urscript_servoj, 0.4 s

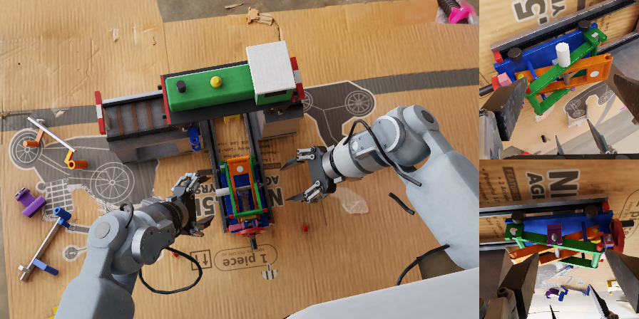R joints -65 66 13 90 152 8 70, 338 -84 115, 4 60 -80, -100 6 -1, 61. L joints 74 -63 -8 -100 -134 0 -50, 345 73 117, 30 -50 -81, 90 -13 42, 77. Camera 110 65 1206, 26 -6 -96, -22 -98 0
servoj([-1.1302, 1.1534, 0.2320, 1.5648, 2.6490, 0.1406, 1.2187]) # right
rq_move(101) # right
servoj([1.2974, -1.0938, -0.1468, -1.7484, -2.3443, 0.0014, -0.8654]) # left
rq_move(62) # left

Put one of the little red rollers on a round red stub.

servoj([-1.2354, 1.1418, 0.2754, 1.5701, 2.5967, 0.0906, 1.1826]) # right
rq_move(98) # right
servoj([1.3549, -1.0472, -0.1001, -1.7765, -2.2369, 0.1032, -0.7190]) # left
rq_move(1) # left
